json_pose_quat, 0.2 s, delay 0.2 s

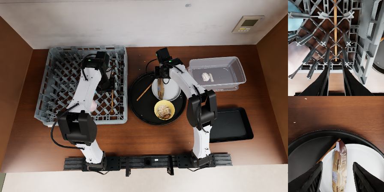R 488 -94 95, 35 5 -94, 0 -100 -5, 50. L 362 210 158, -1 0 -100, 1 -100 0, 23. Camera 34 29 919, 36 -1 -93, -3 -100 0
{"right": {"position": [0.488, -0.094, 0.095], "rotation": [0.027, -0.984, 0.002, -0.178], "gripper": 0.050}, "left": {"position": [0.362, 0.210, 0.158], "rotation": [0.002, -1.000, -0.006, 0.007], "gripper": 0.023}}

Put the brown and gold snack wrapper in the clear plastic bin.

{"right": {"position": [0.485, -0.097, 0.067], "rotation": [0.014, -0.988, 0.004, -0.154], "gripper": 0.051}}
